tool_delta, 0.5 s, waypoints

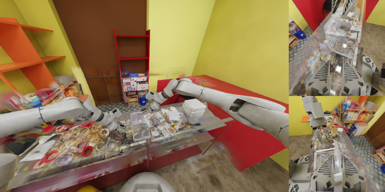R -19 485 496, -65 76 8, 0 -10 99, 33. L -167 580 410, 42 86 28, 56 0 -83, 49. Base. Camera 671, 0 54 84, 100 0 0

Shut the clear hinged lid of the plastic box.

R470433519484506490521 L500500500500500500501 B500500500
